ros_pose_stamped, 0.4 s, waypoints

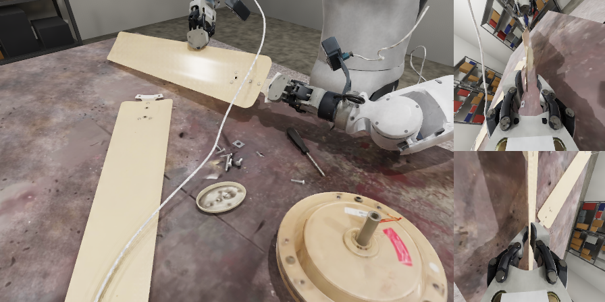R 358 -242 112, 52 47 -72, 77 9 63, 3. L 348 9 83, 16 -99 -4, -70 -9 -70, 27. Camera 806 355 384, -51 -57 -65, -74 67 0
right_pose: {position: {x: 0.3579, y: -0.2422, z: 0.1125}, orientation: {x: 0.562, y: 0.736, z: 0.370, w: 0.071}}
right_gripper: {position: 0.0026}
left_pose: {position: {x: 0.3476, y: 0.0092, z: 0.0827}, orientation: {x: 0.331, y: -0.642, z: 0.658, w: 0.212}}
left_gripper: {position: 0.0271}

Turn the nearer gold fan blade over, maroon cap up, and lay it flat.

right_pose: {position: {x: 0.3571, y: -0.2432, z: 0.1114}, orientation: {x: 0.561, y: 0.739, z: 0.366, w: 0.071}}
right_gripper: {position: 0.0000}
left_pose: {position: {x: 0.3486, y: 0.0035, z: 0.0830}, orientation: {x: 0.335, y: -0.639, z: 0.659, w: 0.212}}
left_gripper: {position: 0.0000}
